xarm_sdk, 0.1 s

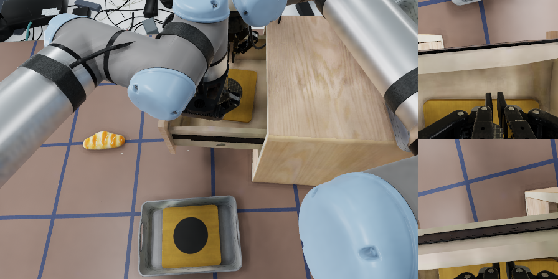R 678 -65 244, 0 0 -100, -19 -98 0, 10. L 498 -10 252, 0 0 -100, 19 98 0, 10. Camera 175 -26 807, 42 4 -91, -2 -100 -5
right.set_servo_cartesian([678.2, -65.5, 244.1, -179.8, 0.2, -11.2])
right.set_gripper_position(99)
left.set_servo_cartesian([497.7, -9.9, 251.5, -179.8, 0.1, 168.9])
left.set_gripper_position(94)

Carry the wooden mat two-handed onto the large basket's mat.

right.set_servo_cartesian([678.1, -65.3, 244.1, -179.9, 0.2, -11.2])
right.set_gripper_position(100)
left.set_servo_cartesian([497.4, -10.6, 245.8, -179.8, 0.0, 168.9])
left.set_gripper_position(99)
